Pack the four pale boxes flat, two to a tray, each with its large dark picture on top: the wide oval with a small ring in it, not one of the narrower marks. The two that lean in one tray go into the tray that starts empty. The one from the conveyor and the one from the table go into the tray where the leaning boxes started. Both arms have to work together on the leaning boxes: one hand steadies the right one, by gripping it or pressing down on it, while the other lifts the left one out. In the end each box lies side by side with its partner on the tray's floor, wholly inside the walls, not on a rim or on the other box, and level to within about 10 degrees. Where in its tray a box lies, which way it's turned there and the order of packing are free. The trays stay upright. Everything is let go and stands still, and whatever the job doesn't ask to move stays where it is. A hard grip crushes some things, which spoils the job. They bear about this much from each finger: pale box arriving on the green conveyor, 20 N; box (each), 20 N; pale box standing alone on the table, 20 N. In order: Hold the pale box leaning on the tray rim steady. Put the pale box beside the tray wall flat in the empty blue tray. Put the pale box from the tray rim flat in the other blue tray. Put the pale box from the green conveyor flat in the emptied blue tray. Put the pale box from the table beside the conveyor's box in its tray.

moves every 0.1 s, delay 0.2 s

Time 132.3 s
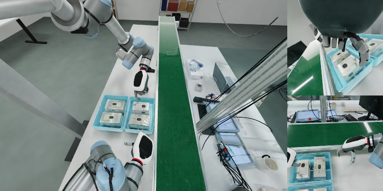C553 R489674291448574542582530549092 L496675386500600497501497400089

L499496504
L500498502
hold
hold
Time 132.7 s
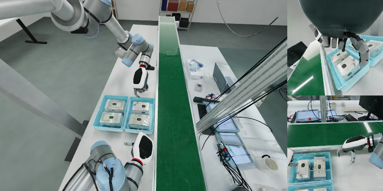C553 R489674291448574542582530549092 L496673387500600497501497400089

hold
hold
hold
hold
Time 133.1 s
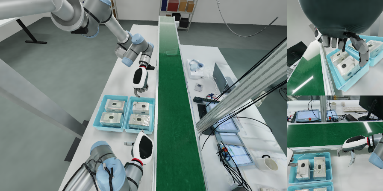C553 R489674291448574542582530549092 L496673388500600497501497400089

hold
hold
hold
hold
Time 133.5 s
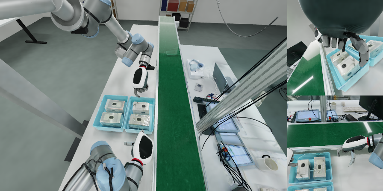C553 R489674291448574542582530549092 L496673388500600497501497400089

hold
hold
hold
hold
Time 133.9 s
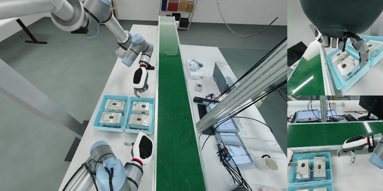C553 R489674291448574542582530549092 L496673388500600497500497400089

done
